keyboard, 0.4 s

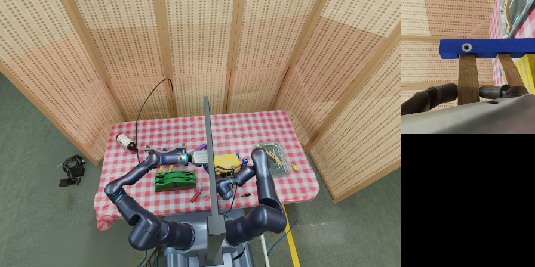R 157 1111 514, 55 1 83, -2 100 0, 25, tips -10 93 117, -27 115 147, -30 76 98, -43 78 82, -58 81 72. L -1 1066 519, 19 98 3, 97 -19 12, 40, tips -2 88 122, 15 120 149, 17 78 90, 32 83 76, 51 85 69. Camera 1282, -2 83 56, 100 2 0

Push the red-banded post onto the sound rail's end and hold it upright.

R> x25 L> d3 f21 x40 thumb -1 3 -5 index 0 -7 -2
